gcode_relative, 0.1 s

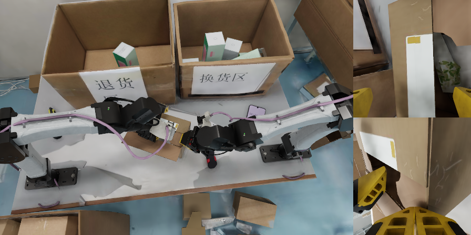R 45 -57 150, 32 72 -62, -27 -56 -78, 0. L 125 12 163, 31 -52 -79, -73 39 -55, 79. Camera -205 -24 865, 44 -3 -90, -11 -99 -2

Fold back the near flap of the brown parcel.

T1 G91 G1 X0.1 Y1.7 Z2.1 A0.9 B0.0 C0.0 S0.1
T2 G91 G1 X1.0 Y-0.5 Z-1.2 A-0.2 B-0.1 C0.1 S80.3
